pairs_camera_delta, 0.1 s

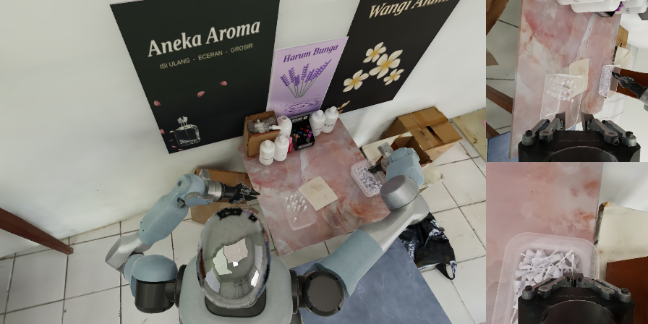R 618 40 1384, -1 17 99, 89 -46 9, 2. L 54 136 1138, 79 17 58, 52 -68 -52, 24. Camera 1249, -1 -50 -86

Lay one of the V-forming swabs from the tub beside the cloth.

R: position x=+0 y=+0 z=-4 rotation rx=+5.5 ry=-2.4 rz=+1.8 grip=-2 | L: position x=+0 y=+0 z=+0 grip=+1
